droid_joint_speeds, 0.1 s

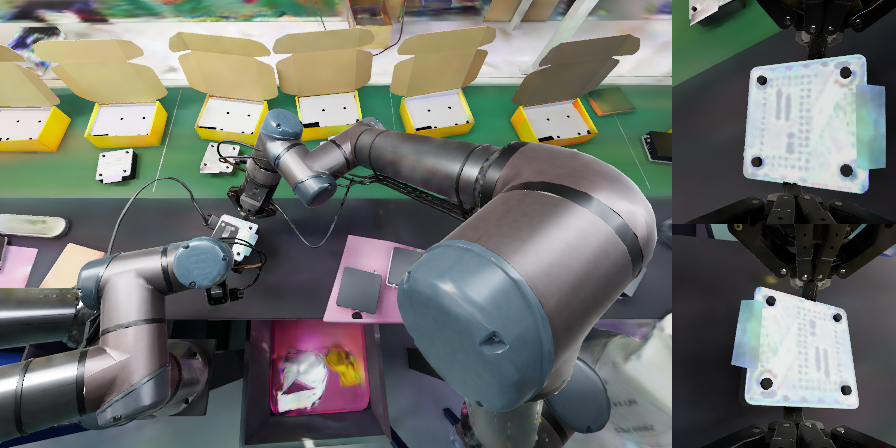R joints 127 -55 91 -131 -58 53, 378 245 69, -25 46 -85, 28 88 39, 0. L joints 17 -121 151 -107 -69 -235, 266 297 73, 28 32 -91, -29 -87 -39, 0. Camera 72 5 750, 39 0 -92, 0 -100 0

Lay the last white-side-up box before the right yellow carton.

[-0.08, -0.09, 0.17, -0.14, -0.02, 0.05, 1.00, -0.03, 0.17, -0.05, -0.15, 0.06, 0.06, 1.00]
